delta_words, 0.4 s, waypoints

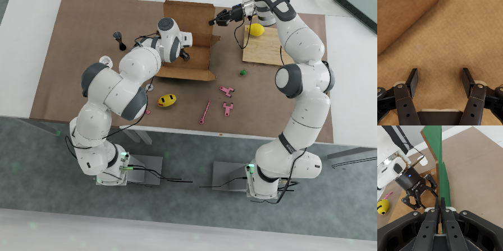R 126 1012 818, -92 39 -9, 8 40 91, 4. L -28 1170 724, 17 97 16, 70 -1 -71, 65. Camera 1182, 1 97 26, 100 -1 0

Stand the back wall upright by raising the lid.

R left 3 down 3 near 7 tipaway 2 close 4 L left 3 down 4 near 1 tipaway 0 open 1
